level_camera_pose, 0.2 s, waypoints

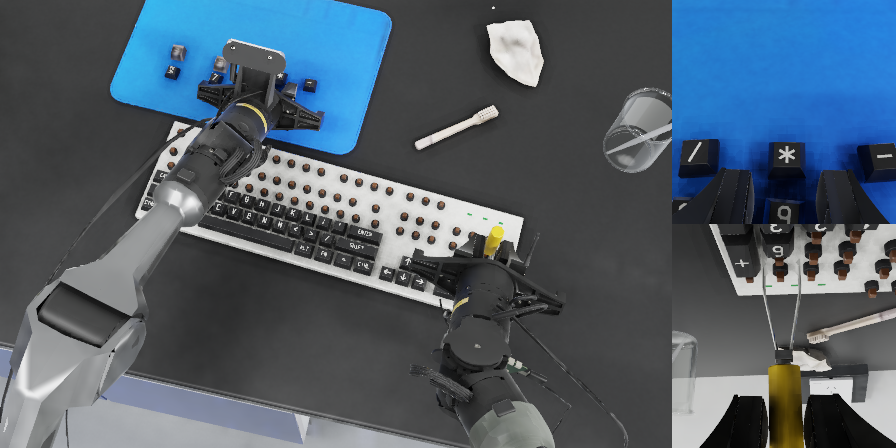R 172 875 312, 24 60 76, -96 1 29, 13. L -82 971 574, 21 62 75, 96 2 -29, 24. Camera 990, 0 93 36, 100 0 0
R543719328524560576404501529013 L480743394521562575596502471024

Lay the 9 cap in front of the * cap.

R543719328524560576404501529000 L481735394524559577595502469023
